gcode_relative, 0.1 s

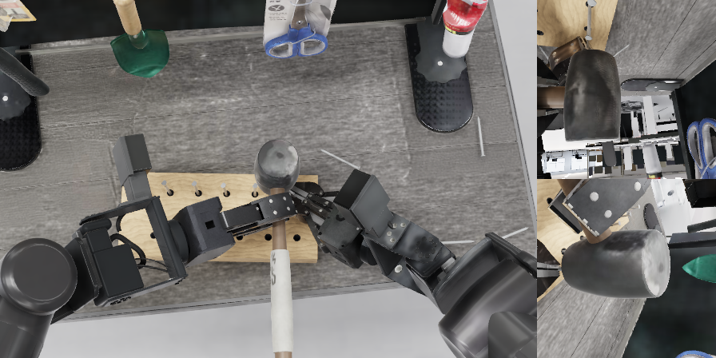R 463 -59 49, 60 65 -46, 73 -68 0, 2. L 430 -33 115, 26 -91 -33, -2 -34 94, 21. Camera 162 7 1112, 29 -3 -96, -11 -99 0

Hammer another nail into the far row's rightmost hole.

T1 G91 G1 X-1.6 Y-0.3 Z-0.2 A0.0 B0.0 C0.4 S19.3
T2 G91 G1 X-0.7 Y0.8 Z-2.5 A0.0 B0.0 C0.0 S0.0
